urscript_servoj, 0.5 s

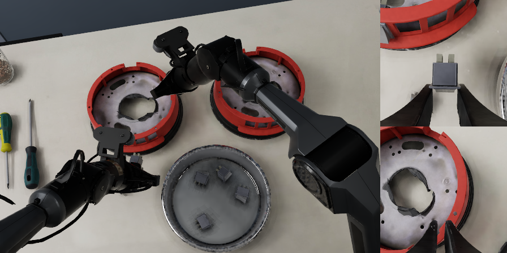R joints 33 127 -107 10 50 -4, 471 6 123, 32 43 -84, 52 -82 -23, 5. L joints -27 97 -45 -5 19 -12, 295 114 71, 38 -24 -89, -32 -94 12, 24. Camera 14 -12 852, 43 -1 -90, -12 -99 -4
servoj([0.5735, 2.2092, -1.8711, 0.1792, 0.8715, -0.0636]) # right
rq_move(243) # right
servoj([-0.4671, 1.6854, -0.7852, -0.0790, 0.3250, -0.2091]) # left
rq_move(194) # left

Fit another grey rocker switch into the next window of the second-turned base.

servoj([0.6052, 2.3711, -1.9678, -0.0194, 0.6953, -0.1047]) # right
rq_move(255) # right
servoj([-0.4149, 1.7454, -0.8153, 0.1390, 0.2890, -0.2909]) # left
rq_move(255) # left
